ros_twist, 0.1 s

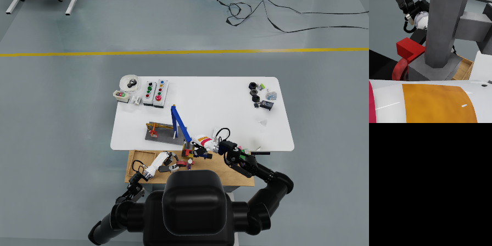R 325 -4 221, -38 82 -43, 88 46 10, 20, tips -70 114 181, -80 164 200, -69 120 144, -87 119 134, -108 124 126. L 263 52 184, -16 -99 -4, 99 -16 2, 17, tips -1 144 169, 5 187 182, 17 144 132, 32 153 122, 53 161 116. Camera -15 8 1237, 44 1 -90, 1 -100 -1

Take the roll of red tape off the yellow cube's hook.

right_twist: {linear: {x: 0.000, y: 0.000, z: 0.000}, angular: {x: 0.00, y: 0.00, z: 0.00}}
right_gripper: {position: 0.003}
right_thumb: {thumb_x: 0.000, thumb_y: 0.000, thumb_z: 0.000}
right_index: {index_x: 0.000, index_y: 0.000, index_z: 0.000}
right_middle: {middle_x: 0.000, middle_y: 0.000, middle_z: 0.000}
right_ring: {ring_x: 0.000, ring_y: 0.000, ring_z: 0.000}
right_little: {little_x: 0.000, little_y: 0.000, little_z: 0.000}
left_twist: {linear: {x: -0.020, y: 0.002, z: 0.009}, angular: {x: 0.00, y: 0.00, z: 0.00}}
left_gripper: {position: 0.002}
left_thumb: {thumb_x: 0.000, thumb_y: 0.000, thumb_z: 0.000}
left_index: {index_x: 0.000, index_y: 0.000, index_z: 0.000}
left_middle: {middle_x: 0.000, middle_y: 0.000, middle_z: 0.000}
left_ring: {ring_x: 0.000, ring_y: 0.000, ring_z: 0.000}
left_little: {little_x: 0.000, little_y: 0.000, little_z: 0.000}
